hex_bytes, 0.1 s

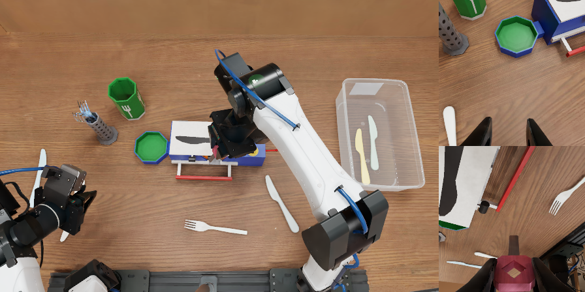R -9 650 232, -40 90 -16, 40 1 -92, 26. L -296 668 142, 30 74 60, 91 -2 -42, 26. Camera 861, -1 94 35, 100 1 0

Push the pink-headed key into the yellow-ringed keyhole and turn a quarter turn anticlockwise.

8907EF7EB84E88E88FC9F82F7777CB8887C0773B70
